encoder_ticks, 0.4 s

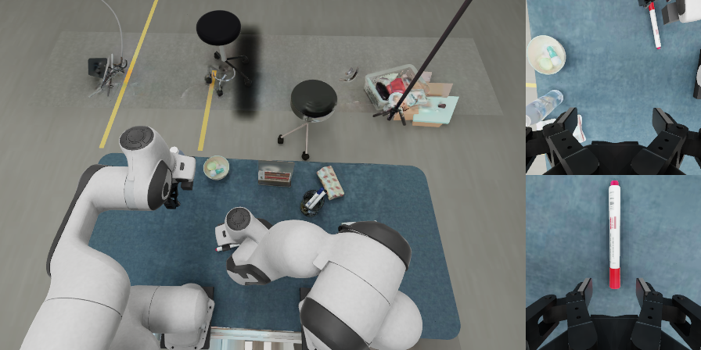R joints 61 3 -9 -160 1 163 -99, 230 49 69, 0 0 -100, 97 26 0, 50. L joints 0 -40 0 -153 1 113 44, 338 251 321, 1 2 -100, -100 0 -1, 85. Camera 42 -22 1138, 40 1 -92, 1 -100 0
2746,2078,1950,224,2063,3902,926,50,2044,1598,2045,312,2059,3339,2553,85

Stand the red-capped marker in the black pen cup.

2725,2185,1986,242,2125,3991,881,50,2044,1598,2045,312,2059,3339,2553,85
